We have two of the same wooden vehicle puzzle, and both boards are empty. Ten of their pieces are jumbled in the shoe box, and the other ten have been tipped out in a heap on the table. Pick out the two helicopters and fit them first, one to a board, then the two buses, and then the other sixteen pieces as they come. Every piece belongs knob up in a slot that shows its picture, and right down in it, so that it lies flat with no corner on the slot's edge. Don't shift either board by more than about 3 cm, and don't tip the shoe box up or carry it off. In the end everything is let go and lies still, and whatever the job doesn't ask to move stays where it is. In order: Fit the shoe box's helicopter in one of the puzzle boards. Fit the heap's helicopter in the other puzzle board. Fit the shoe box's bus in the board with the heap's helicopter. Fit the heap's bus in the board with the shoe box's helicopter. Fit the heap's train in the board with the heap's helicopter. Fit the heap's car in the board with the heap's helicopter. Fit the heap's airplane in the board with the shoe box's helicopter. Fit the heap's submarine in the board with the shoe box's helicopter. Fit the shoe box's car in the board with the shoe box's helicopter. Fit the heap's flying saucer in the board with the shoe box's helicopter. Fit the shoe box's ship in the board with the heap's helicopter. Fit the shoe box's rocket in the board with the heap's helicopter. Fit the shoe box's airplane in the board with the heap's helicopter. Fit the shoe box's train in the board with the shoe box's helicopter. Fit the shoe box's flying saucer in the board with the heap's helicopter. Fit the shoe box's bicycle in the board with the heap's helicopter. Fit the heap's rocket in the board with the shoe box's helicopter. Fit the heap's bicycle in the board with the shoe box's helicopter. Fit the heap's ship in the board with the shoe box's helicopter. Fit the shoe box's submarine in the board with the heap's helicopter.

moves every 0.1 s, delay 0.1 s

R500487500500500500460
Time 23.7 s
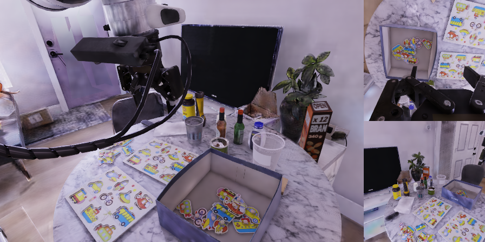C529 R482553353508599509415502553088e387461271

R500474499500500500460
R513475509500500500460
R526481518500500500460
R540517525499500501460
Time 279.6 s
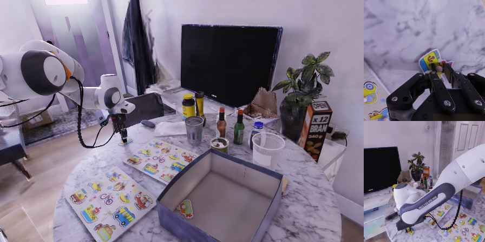C529 R412649473500600499452500588023e399530367

R500498497499501500477
R500499497499500500480
R500499498499500500488
R500484498499500500488
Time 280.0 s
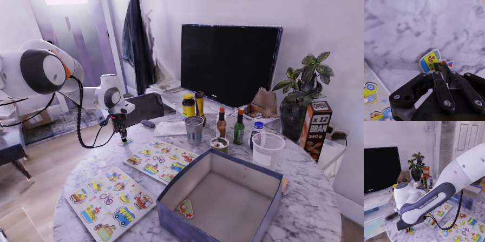C529 R412649473499600499453500588012e399529367

R500469499499500500488
R502455490499502500490
R503447480499503500490
R514456454498513500490
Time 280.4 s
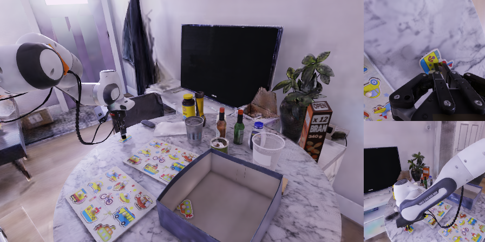C529 R412643473499600500454499589012e399524366

R525468433498523499490
R539484421499536499490
R548494415499546499490
R552499418499552498490
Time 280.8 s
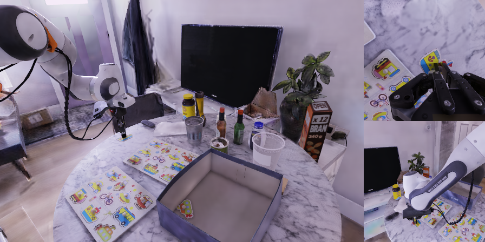C529 R420635458498600499477500597012e400507360

R552500423500555498490
R551501430500556498490
R551502435501556498490
R551505444501554498490
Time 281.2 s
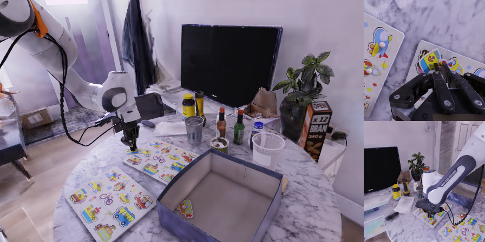C529 R436638435498600498532502595012e402496354

R552506452501553497490
R547509467501545498490
R542510479502539498490
R529507494502528498490
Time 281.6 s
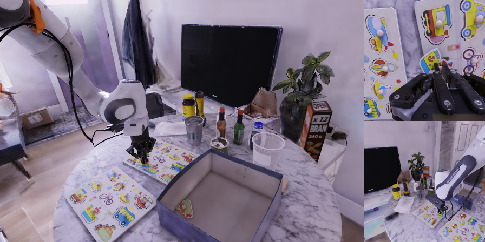C529 R451642418498600498575503566012e404493352

R521504503502521498490
R513502510501512498490
R509501513501506498490
R509501514501502498490
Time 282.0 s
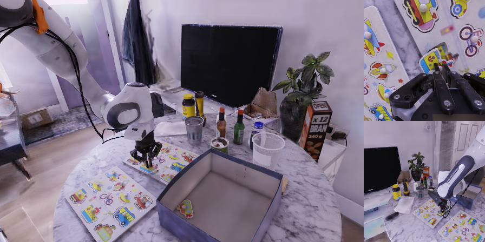C529 R455643414498600499588503548012e405493352

R509501514
R509501514
R509501514
R508501513
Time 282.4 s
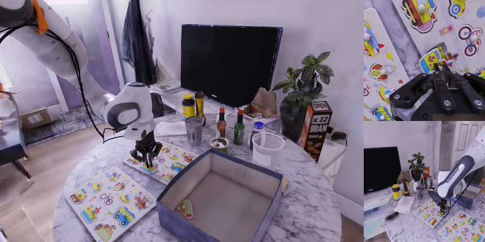C529 R455643414498600499588502547012e405494352

R506501510
R503502506
R501501502
hold
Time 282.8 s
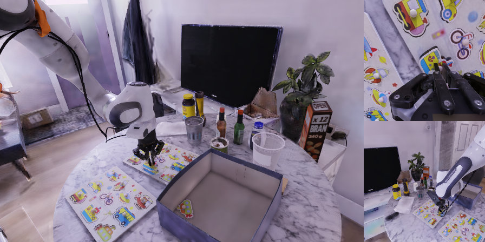C529 R457643417500600500588500547012e405495354

R499499498
R499498498
R498498498
R498498498
R498498498
R498498499
R498498499
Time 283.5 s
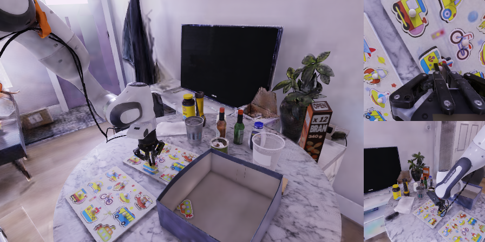C529 R457644417500600500588500547012e405496354

R499498499
R499498500
R499498500
R499501500501501500490
R500505500
R500508500
R500510500
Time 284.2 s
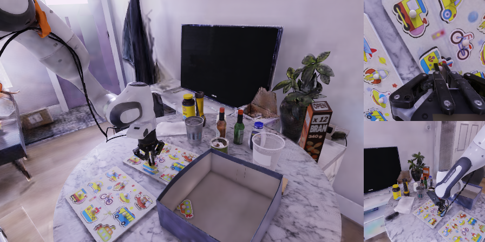C529 R457643417500600500588500547012e405496354

R500512500
R501513500
R501513500
R501512501
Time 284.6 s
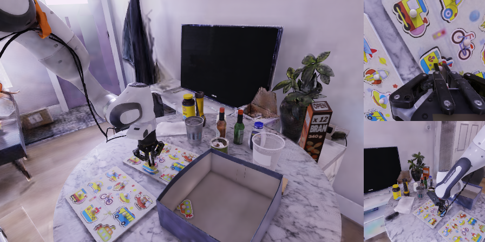C529 R457644417499600500589501546012e405496354

R502512502
R502511503
R503511503
R503511504
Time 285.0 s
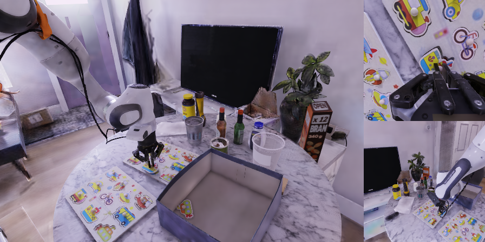C529 R456645416499600499589501546012e405497354

R503511504
R503511504
R504511505
R504510505
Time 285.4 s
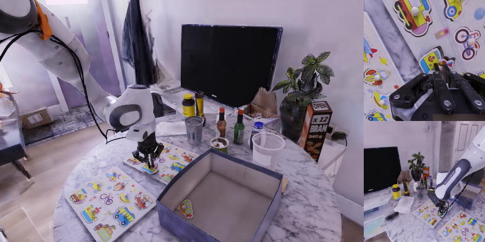C529 R456646416499600499589502546012e405497355

R504510505
R504509505
R504509505
R505509504
R504506503
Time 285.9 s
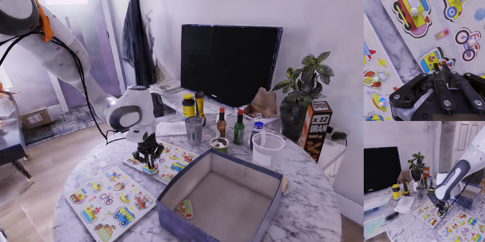C529 R456647417499600499589501546012e405498355

R503504502
R501502501
hold
hold
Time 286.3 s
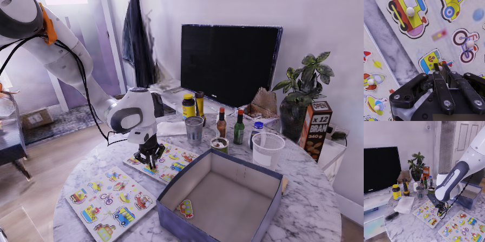C529 R457648417500600500589500546012e406499356

hold
R499500499499500500518
R499500499499500500518
R499483499499500500518
